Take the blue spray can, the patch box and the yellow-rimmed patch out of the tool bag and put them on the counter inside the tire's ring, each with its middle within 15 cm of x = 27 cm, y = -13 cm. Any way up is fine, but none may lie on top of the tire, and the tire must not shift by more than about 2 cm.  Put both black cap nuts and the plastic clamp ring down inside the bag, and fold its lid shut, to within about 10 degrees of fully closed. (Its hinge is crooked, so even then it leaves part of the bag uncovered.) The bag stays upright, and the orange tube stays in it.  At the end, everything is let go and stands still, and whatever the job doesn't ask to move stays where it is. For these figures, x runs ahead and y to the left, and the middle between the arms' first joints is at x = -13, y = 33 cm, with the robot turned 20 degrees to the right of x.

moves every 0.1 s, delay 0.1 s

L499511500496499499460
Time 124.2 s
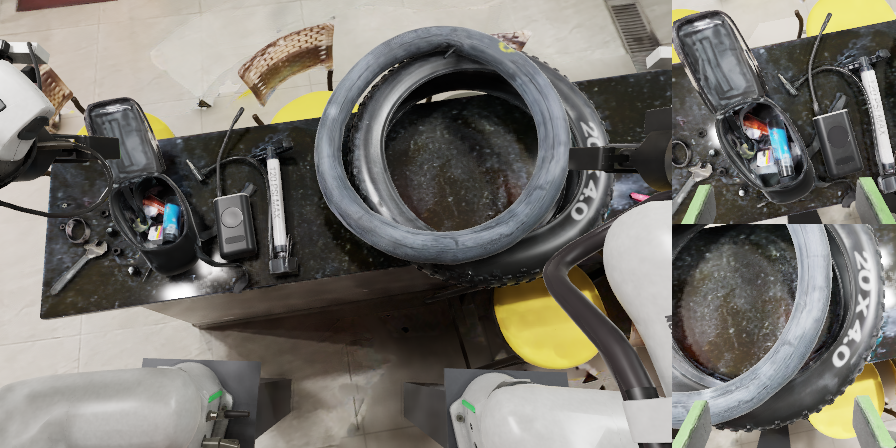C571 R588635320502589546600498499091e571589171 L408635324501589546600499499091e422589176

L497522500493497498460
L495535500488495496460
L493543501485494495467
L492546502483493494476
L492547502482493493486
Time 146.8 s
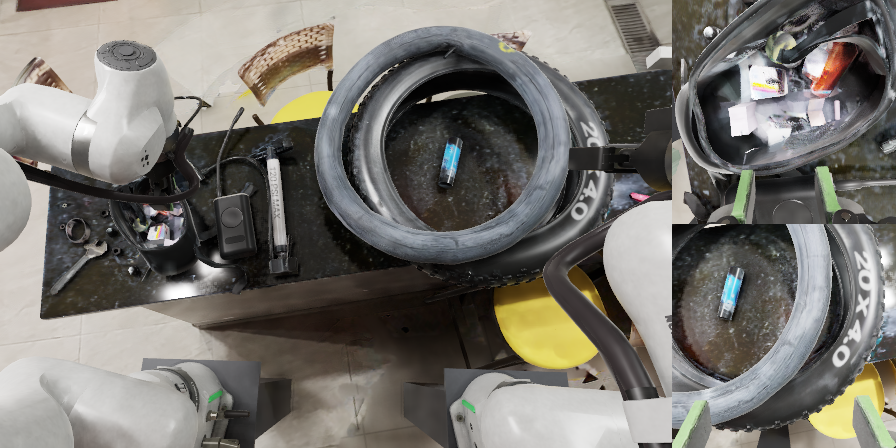C571 R588635320502589546600498499091e571589171 L411694329480597484490514598044e417563241

L475507484498492502500
L481506486499494501500
L487510489499497501500
L491512491
L493514493
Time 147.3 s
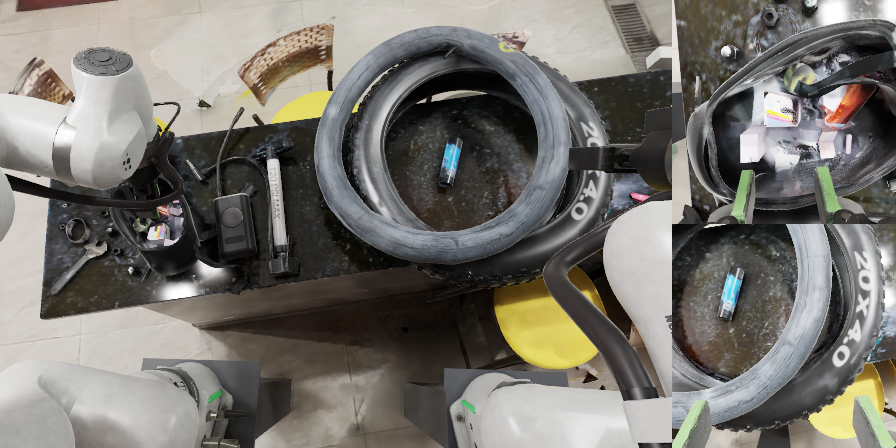C571 R588635320502589546600498499091e571589171 L405696326480596481483516597044e416563241

L494515494
L494516495
L494516496
L494516496
L494515496
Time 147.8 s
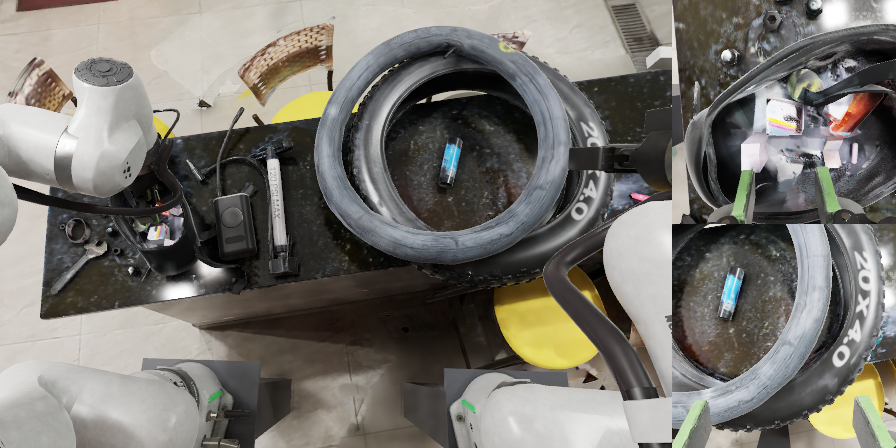C571 R588635320502589546600498499091e571589171 L404700324480596481483515597044e416563242

L495512496
L496509497
L497507498
L497505498
L497505498
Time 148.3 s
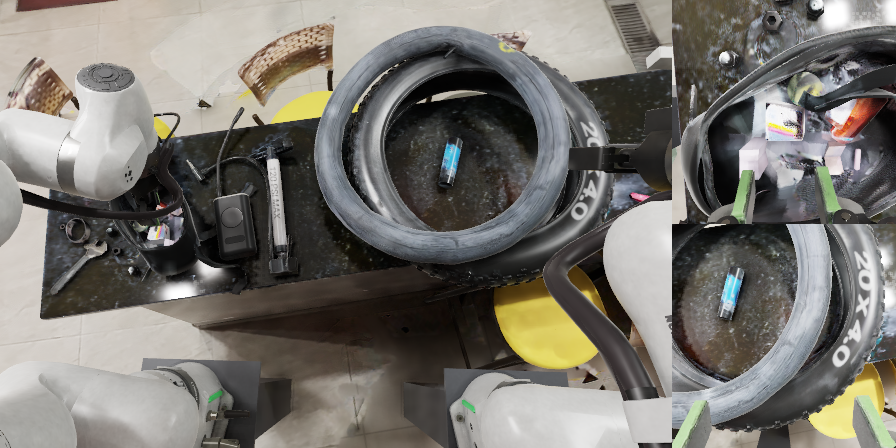C571 R588635320502589546600498499091e571589171 L403701324480596481483516597044e416563244

L497505498
L497505498
L498504498
L500502499
hold
hold
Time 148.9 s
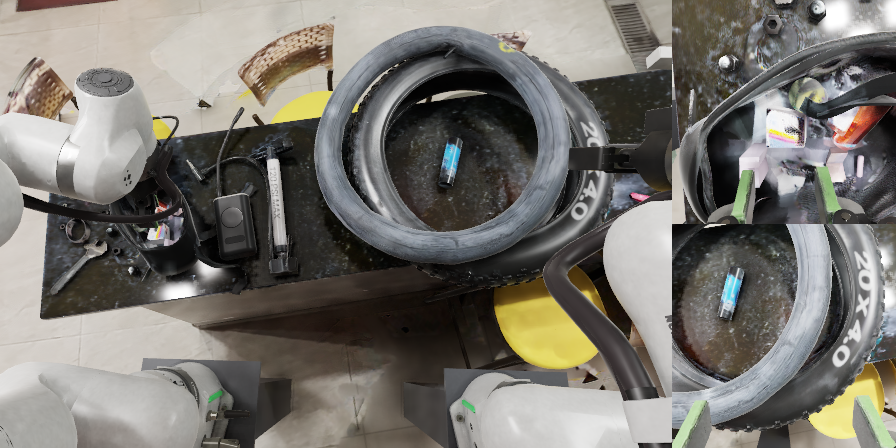C571 R588635320502589546600498499091e571589171 L402703323480596481482516597044e416563244

hold
hold
hold
hold
hold
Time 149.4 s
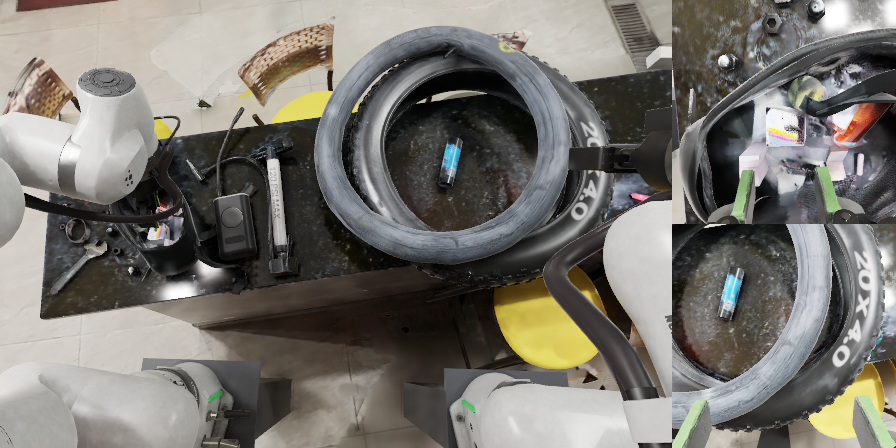C571 R588635320502589546600498499091e571589171 L402703324480596481483515597044e417563245

L498507498
L495516497
L494523496
L493528495
L494528495
L494526496
L494522497
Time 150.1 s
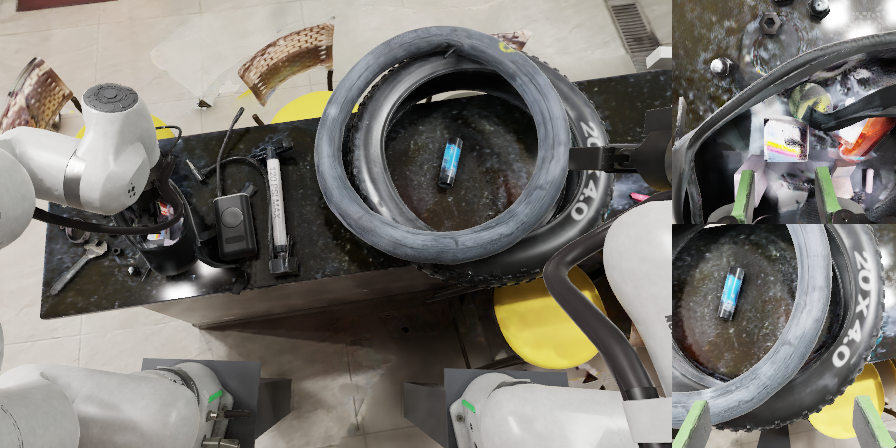C571 R588635320502589546600498499091e571589171 L401711322480596481484515597044e417564250

L494519498
L494516498
L494514498
L494513498
L494512498
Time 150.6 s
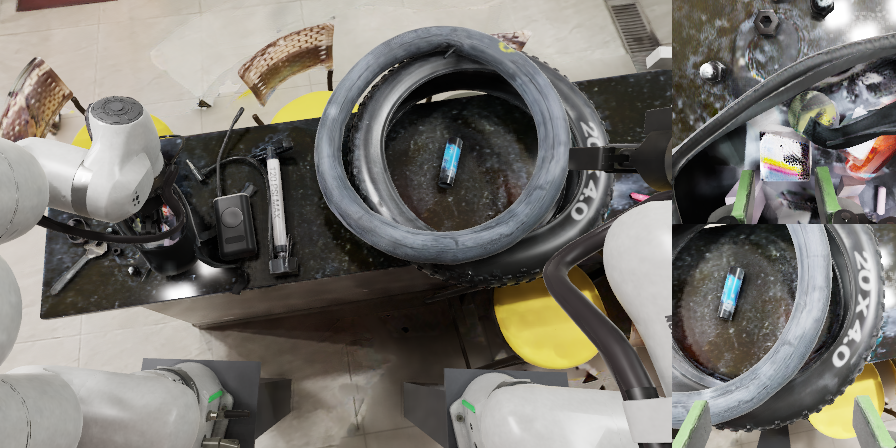C571 R588635320502589546600498499091e571589171 L400717321480596481485516598044e417565256

L495511498
L495511498
L495510498
L495510498
L495510498
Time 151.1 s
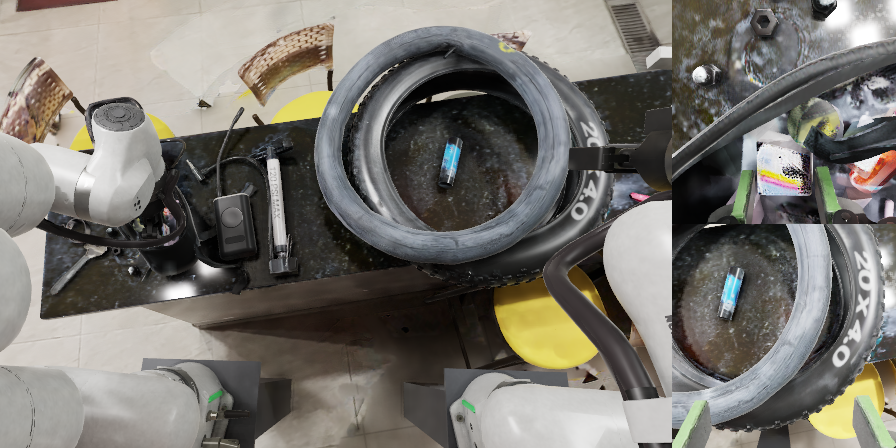C571 R588635320502589546600498499091e571589171 L399720321480596481485516598044e418566259

L495509498
L495509498
L495508498
L495506498
L496504499
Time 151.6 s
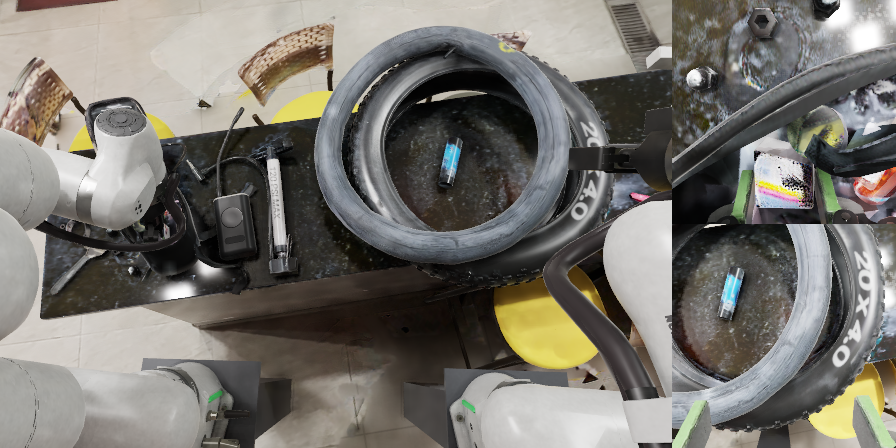C571 R588635320502589546600498499091e571589171 L398723320480596481485516598044e418567261

L496503499
L497502499
L497501499
hold
hold
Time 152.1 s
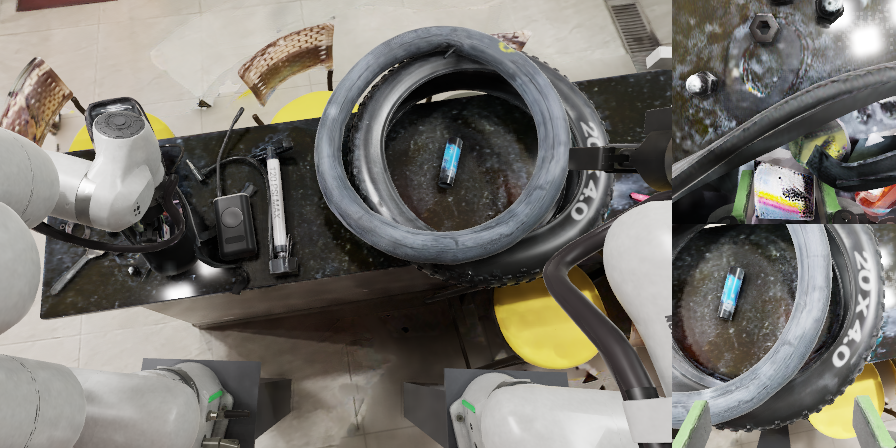C571 R588635320502589546600498499091e571589171 L397723320480596481483516597044e417567262

L502500500
L502500500
hold
hold
hold
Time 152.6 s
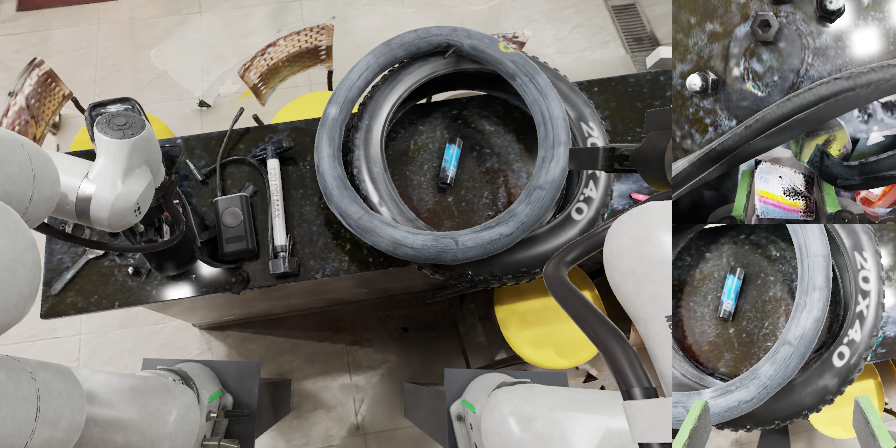C571 R588635320502589546600498499091e571589171 L398723320480596481483516597044e418567262

hold
L500500500500500501460
L500500500500500501460
L500500500500500501460
L500500500499500500467
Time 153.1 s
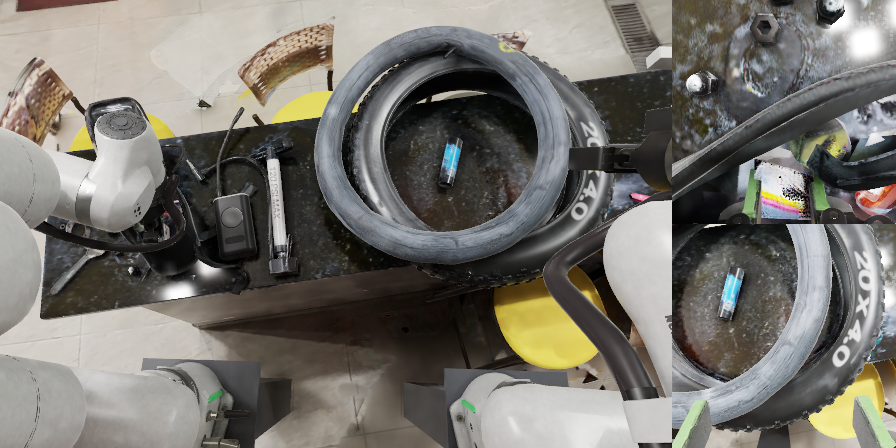C571 R588635320502589546600498499091e571589171 L397723320479596481483515597033e418567262

L500500500499500500467
L500500500499500500467
hold
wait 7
L501489502
L501477504
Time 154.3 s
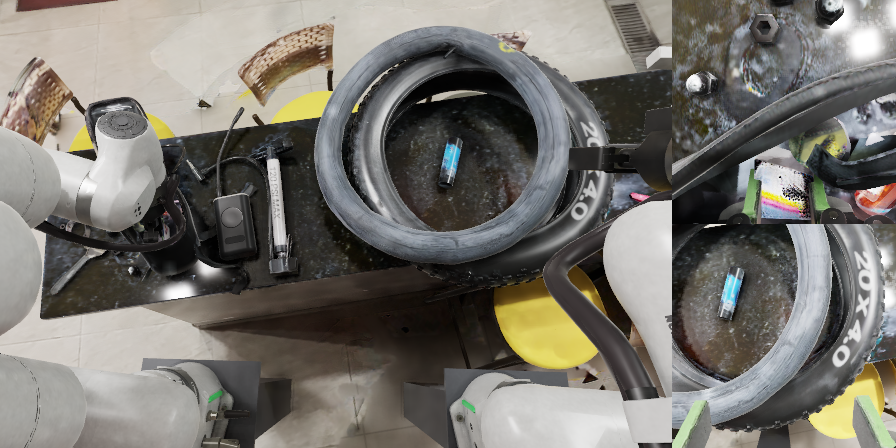C571 R588635320502589546600498499091e571589171 L397723320479596481483516597033e418567261

L502464508
L503452510
L505444510
L506440509502500498490
L508440508503502498490
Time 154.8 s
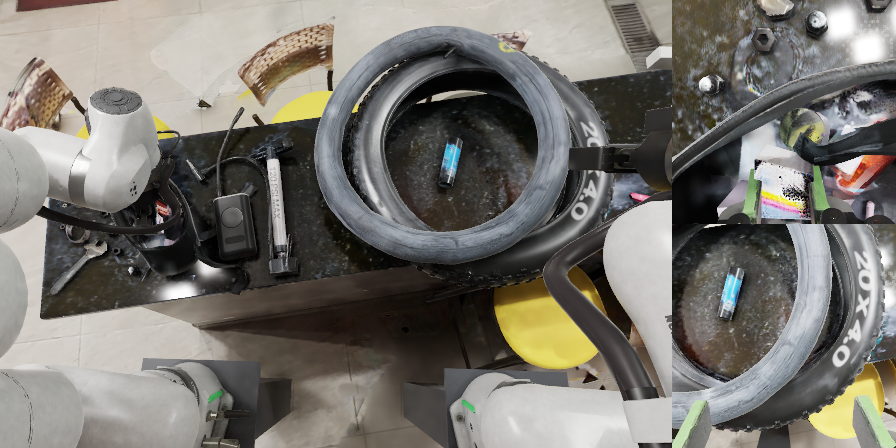C571 R588635320502589546600498499091e571589171 L397711324478595478482518597033e417565254

L511442507503504498490
L521450507502506498490
L530457507502506498490
L539468508501507498490
L544477508501507499490
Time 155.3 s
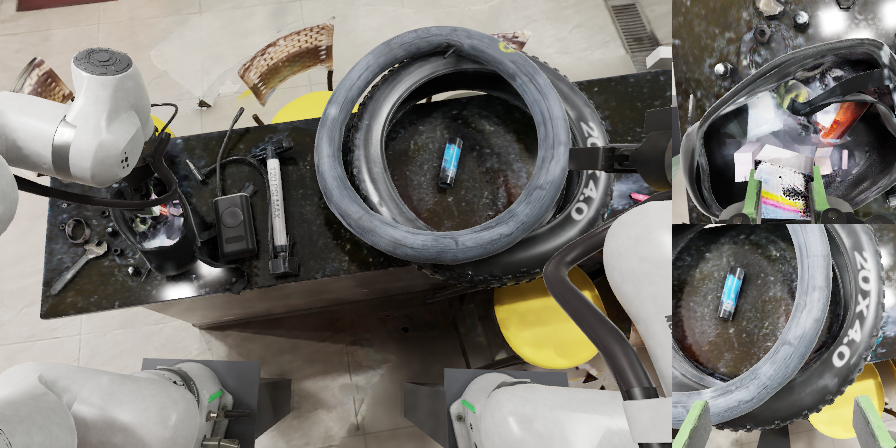C571 R588635320502589546600498499091e571589171 L404695328477596481487516598033e417563243

L546483508501506499490
L546486508501505499490
L545487508501504500490
L545488509501504500490
L545490510501504500490
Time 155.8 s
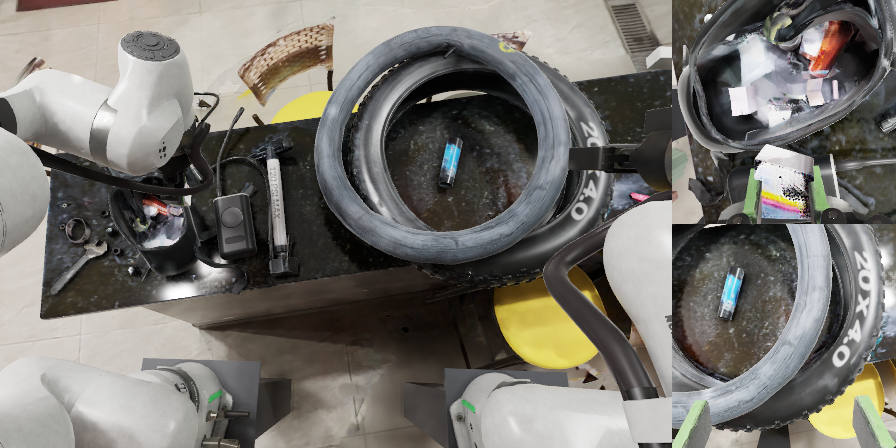C571 R588635320502589546600498499091e571589171 L420692331477596483496516599033e419563242

L545491511500503500490
L544492511500503501490
L544492512500503501490
L545492512500503501490
L545492513500503500490
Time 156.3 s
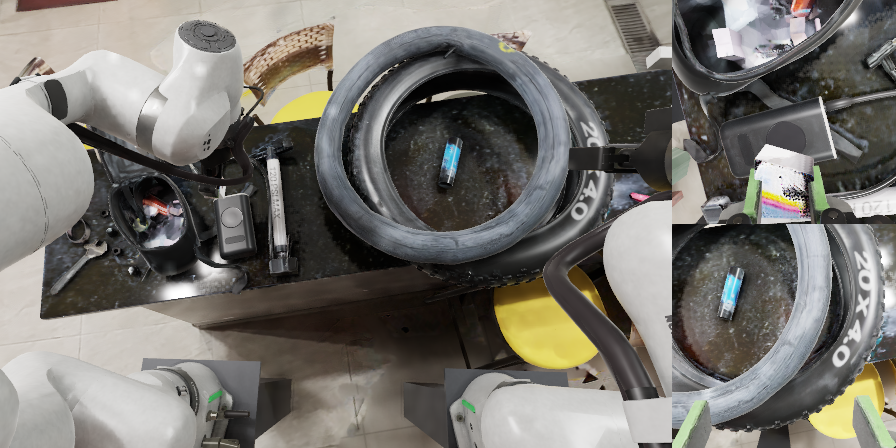C571 R588635320502589546600498499091e571589171 L440689334476596485504516599033e423563246

L545492513500503500490
L545492513500503500490
L545492513500503501490
L545492514500503501490
L546492514500503501490
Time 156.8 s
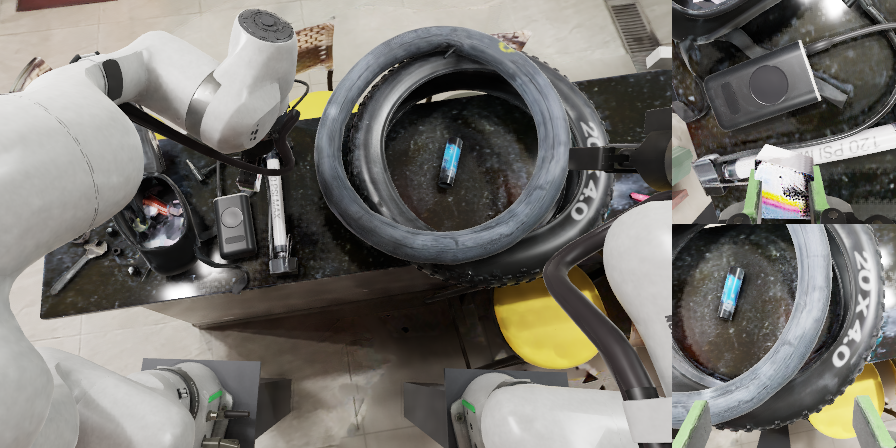C571 R588635320502589546600498499091e571589171 L455688337475596487510516598032e427564251

L546492514500503500490
L546493514500503500490
L546493514500503500490
L546494514500503500490
L547494514500503500490
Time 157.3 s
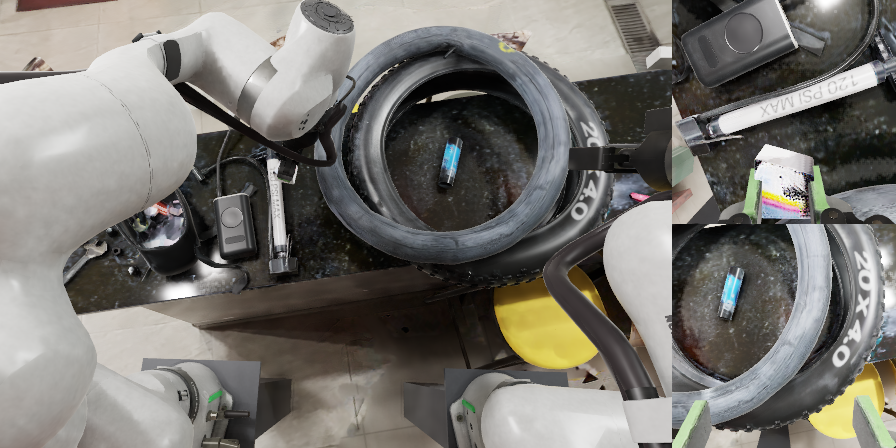C571 R588635320502589546600498499091e571589171 L473686340474596488517516597032e433567257

L547495514501503500490
L547495514501503500490
L547496514501503501490
L546496515500503501490
L546497516501504501490
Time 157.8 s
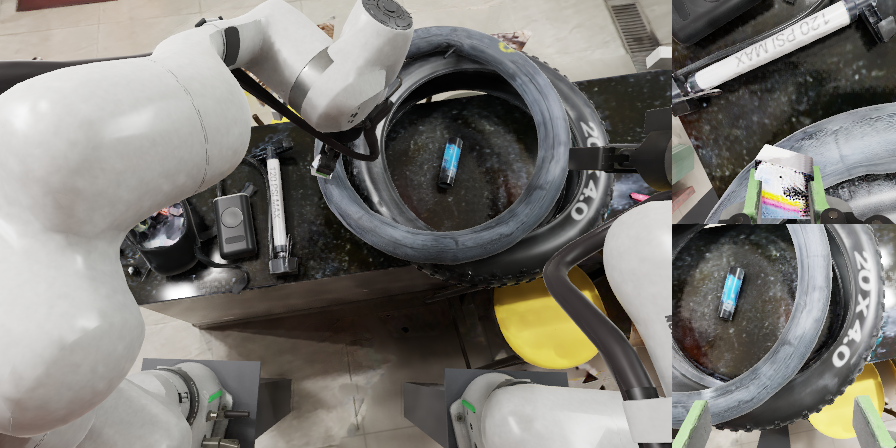C571 R588635320502589546600498499091e571589171 L493686343474596490524516596032e441571265

L546498518501504501490
L545499518501504501490
L545499518502504502490
L545499519502504502490
L545499519503504502490
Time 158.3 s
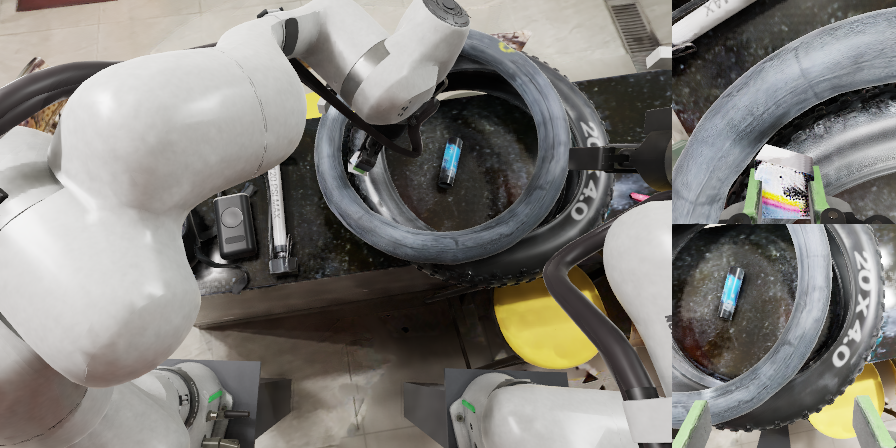C571 R588635320502589546600498499091e571589171 L509687345474596490530518594032e448577272

L546501520503504502490
L545502521503504502490
L545506521503505502490
L544510521503505501490
L542515521503505501490
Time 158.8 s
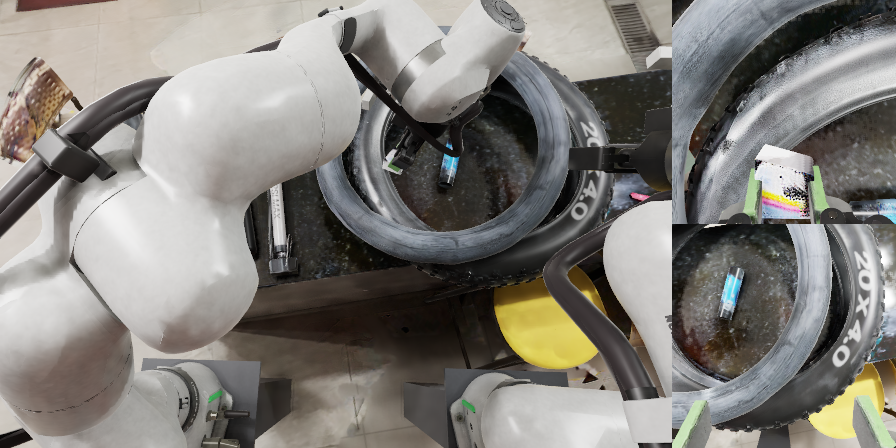C571 R588635320502589546600498499091e571589171 L527691347473596493537517591032e459587278

L539520520502505501490
L534525520502503501490
L531529520502502501490
L525533520
L520536519503500501490
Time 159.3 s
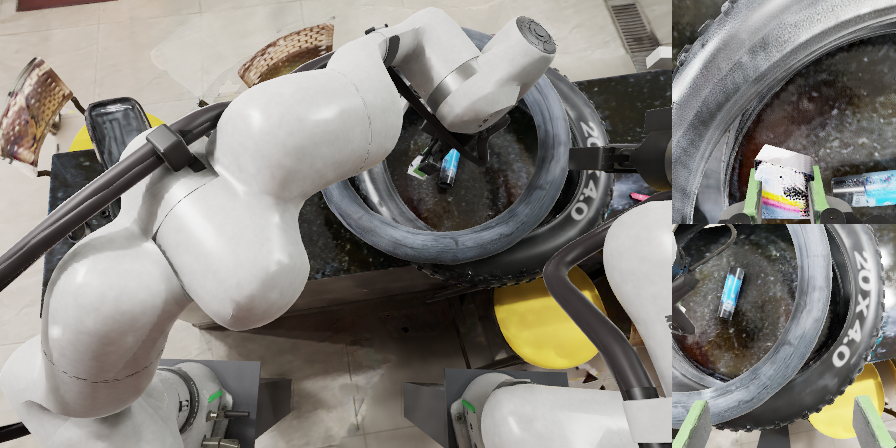C571 R588635320502589546600498499091e571589171 L540703349472596493542518589032e468599284

L515538518504499501490
L511536518504499500490
L509525519505499500490
L508520520506500499490
L507515521506500498490
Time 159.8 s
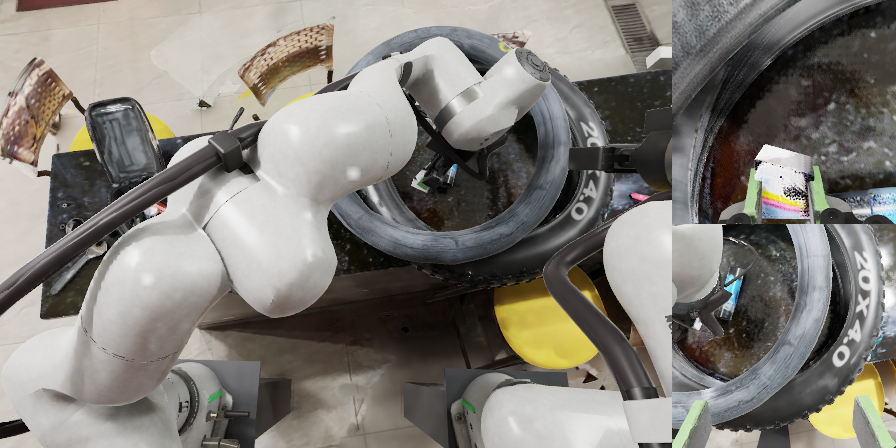C571 R588635320502589546600498499091e571589171 L543718349470595491541521589032e473609287

L507513520506500498490
L506511519506499498490
L505507518506499499490
L505505518506500499490
L505503518506500499490
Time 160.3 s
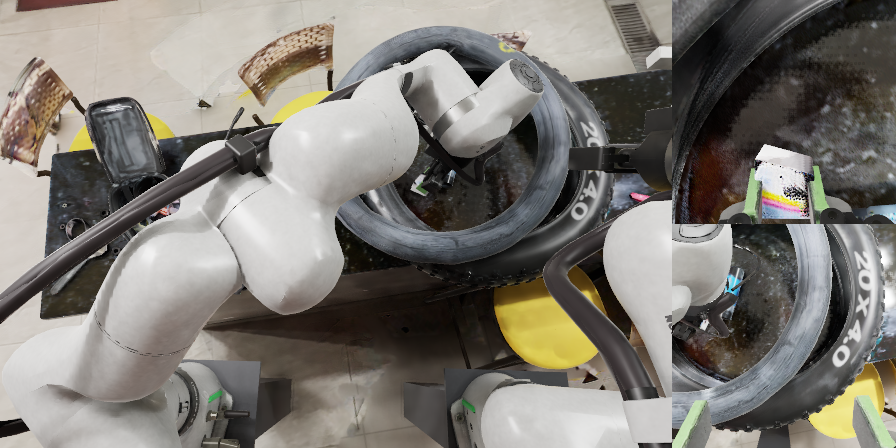C571 R588635320502589546600498499091e571589171 L544724349470595491541521589032e474613288

L505503518506500498490
L504503518506500498490
L504503518506500498490
L503503517506500498490
L503503517506500498490
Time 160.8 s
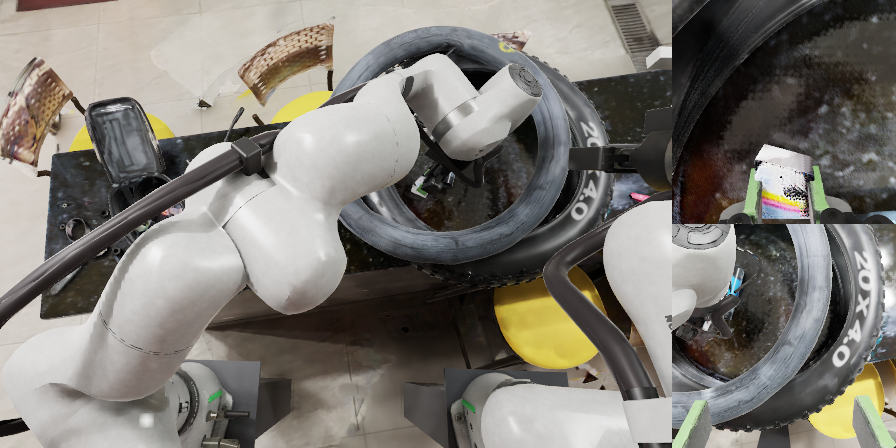C571 R588635320502589546600498499091e571589171 L544726349471595491541521589032e475615289

L503503517506500498490
L503503517506500498490
L503503517506500498490
L502503514505500499490
L500502510
L500502506
L499502504
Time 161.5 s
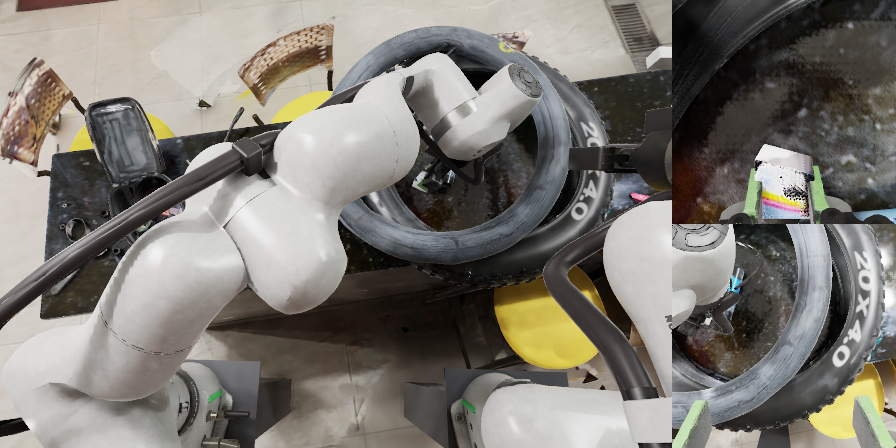C571 R588635320502589546600498499091e571589171 L545726353472596496541516590032e475615289

L499501503
L499501502
L499501502
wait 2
L499501501499499500517
L499501501499499500517
